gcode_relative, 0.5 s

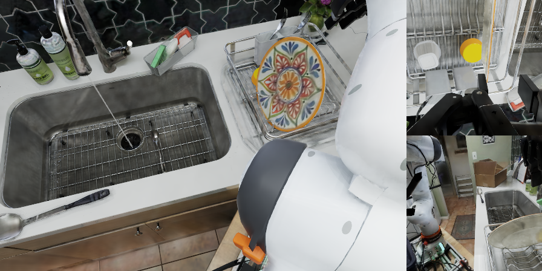R 134 -567 355, 34 1 -94, 64 73 24, 39. Camera 136 -2 748, 25 -40 -88, -86 -51 -2

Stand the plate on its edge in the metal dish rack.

G91 G1 X0.4 Y-0.6 Z0.7 A-0.3 B0.2 C0.0 S39.1
